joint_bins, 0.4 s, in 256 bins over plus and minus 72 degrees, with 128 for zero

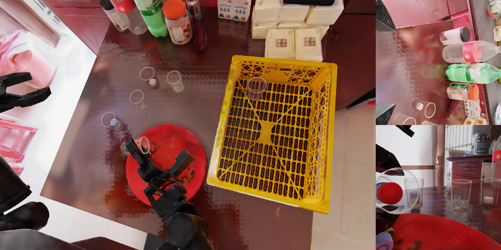R joints 21 -13 41 -102 -77 10 4, 252 158 90, 56 79 -24, -12 -21 -97, 50. L joints 4 9 47 -129 -31 48 -90, 374 454 247, 75 -28 -60, -36 -93 -1, 103. Camera 189 -183 722, 25 25 -94, 23 -95 -19

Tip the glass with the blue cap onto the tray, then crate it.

130 130 121 128 85 136 119 60 128 128 128 128 128 128 128 255
